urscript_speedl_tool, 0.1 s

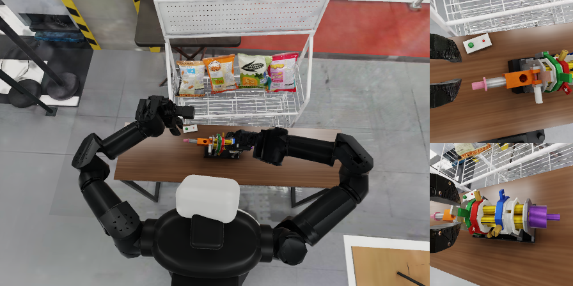R 46 1132 424, -47 84 27, -9 26 -96, 28. L -174 1147 490, 17 98 -3, -21 1 -98, 26. Camera 1327, -1 94 35, 100 1 0

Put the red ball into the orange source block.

speedl(in_tool([0.070, 0.007, -0.041, -0.02, -0.05, -0.05]), a=5) # right
rq_move(181) # right
speedl(in_tool([0.002, -0.096, 0.061, 0.03, -0.20, 0.10]), a=5) # left
rq_move(189) # left
